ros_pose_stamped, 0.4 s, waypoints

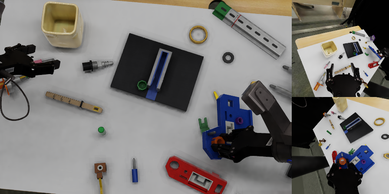R 268 -159 108, 5 68 -73, 73 -53 -44, 28. L 402 239 171, 46 -55 -70, -46 -82 35, 70. Camera 149 -7 1087, 20 2 -98, 10 -99 0
right_pose: {position: {x: 0.2678, y: -0.1585, z: 0.1080}, orientation: {x: -0.858, y: -0.362, z: -0.164, w: 0.326}}
right_gripper: {position: 0.0280}
left_pose: {position: {x: 0.4019, y: 0.2389, z: 0.1714}, orientation: {x: 0.905, y: -0.171, z: 0.299, w: 0.249}}
left_gripper: {position: 0.0702}

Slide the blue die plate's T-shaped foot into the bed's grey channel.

right_pose: {position: {x: 0.2813, y: -0.0757, z: 0.1478}, orientation: {x: -0.779, y: -0.277, z: -0.251, w: 0.504}}
right_gripper: {position: 0.0000}
left_pose: {position: {x: 0.4019, y: 0.2390, z: 0.1714}, orientation: {x: 0.905, y: -0.172, z: 0.299, w: 0.249}}
